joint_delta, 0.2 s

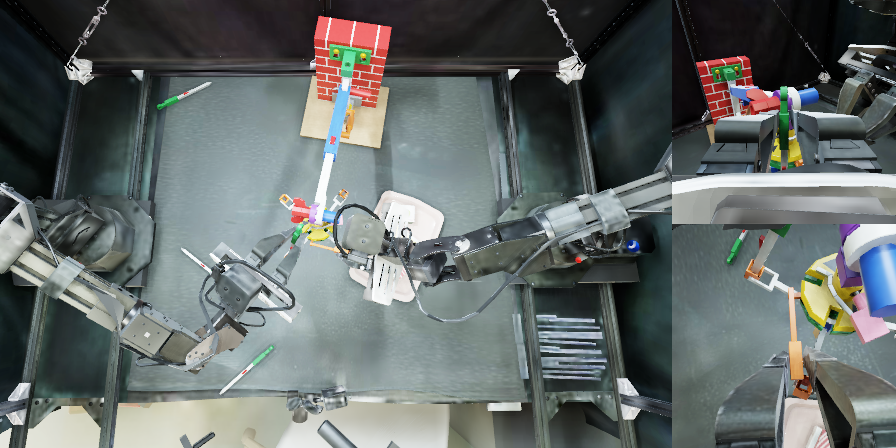R joints 17 -8 28 -43 34 60, -52 -30 212, 18 71 -68, 97 -24 0, 7. L joints -36 8 21 86 84 -118, -38 43 270, 78 -62 -11, -62 -78 -2, 7. Camera -165 -10 877, 23 -1 -97, -1 -100 1

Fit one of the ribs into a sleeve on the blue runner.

R500500500500500500493 L494505507500506491493
